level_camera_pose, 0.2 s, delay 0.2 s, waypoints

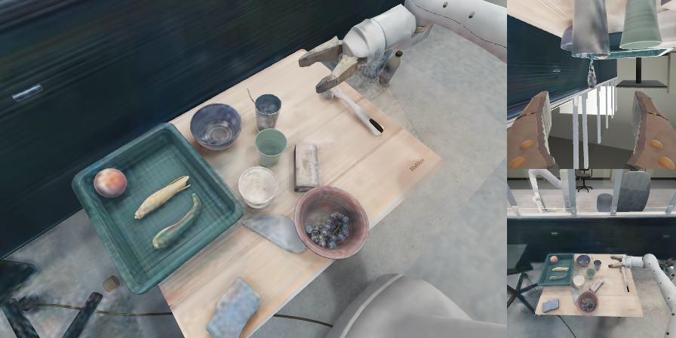R 144 447 493, -89 32 -32, 33 -3 -94, 89. Camera 617, 0 89 45, 100 0 0
R536612373411532468533497406089

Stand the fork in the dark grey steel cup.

done
